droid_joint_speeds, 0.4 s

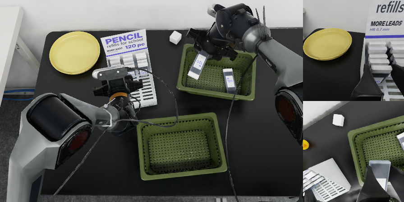R joints 20 121 -94 1 49 46, 461 -140 166, 30 13 -95, -43 -87 -26, 31. L joints -40 127 -54 -63 -52 19, 436 126 101, 88 14 -45, 15 -99 -1, 39. Camera -3 0 847, 42 2 -91, -2 -100 -4

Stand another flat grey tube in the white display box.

[0.11, -0.84, 1.10, 0.42, -1.27, 0.53, 0.79, -0.29, -0.50, 0.19, -0.39, -0.06, -0.05, 0.62]
